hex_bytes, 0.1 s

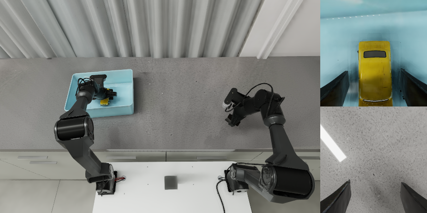R 306 680 402, -17 94 29, 62 -13 78, 67. L -311 753 568, 0 89 45, 100 0 1, 67. Camera 781, -2 83 55, 100 2 0

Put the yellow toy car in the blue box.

80080080080080080051B88F7FE6E07EE79B80051B
